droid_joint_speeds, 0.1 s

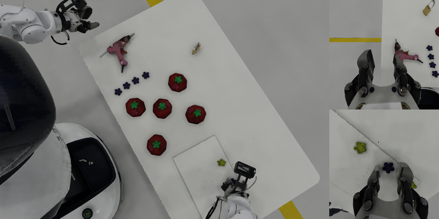R joints -39 -41 44 -62 -40 -27 44, 498 -379 22, 35 24 -91, 57 -82 0, 45. L joints 127 -30 -104 -117 29 15 -6, 356 434 152, 82 2 -58, 2 -100 0, 55. Camera 306 -177 1107, 10 17 -98, 86 -52 0

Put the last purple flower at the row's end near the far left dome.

[-0.01, 0.00, 0.00, -0.01, -0.02, 0.02, -0.04, 0.85, 0.00, 0.00, 0.00, 0.00, 0.00, 0.00, 0.00, 0.54]
